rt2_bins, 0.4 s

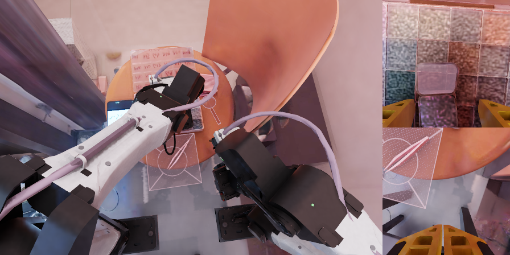R 123 -91 106, 31 20 -93, 28 -95 -11, 0. L 284 23 43, 36 2 -93, 10 -100 2, 56. Camera 62 16 625, 31 -8 -95, -11 -99 5

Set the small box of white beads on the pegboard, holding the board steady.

0 128 128 128 128 128 128 255 128 128 129 128 127 129 102
